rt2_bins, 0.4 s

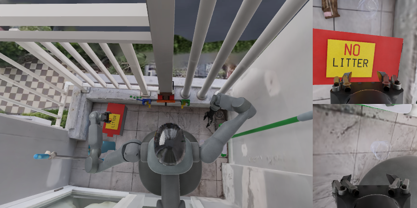R 266 -316 206, -53 25 -81, -85 -14 51, 84. L 294 542 229, 19 -9 -98, 98 1 19, 61. Camera -11 6 1834, 26 7 -96, 4 -100 -7

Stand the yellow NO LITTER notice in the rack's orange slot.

0 128 128 128 128 128 128 33 122 160 116 135 143 120 95
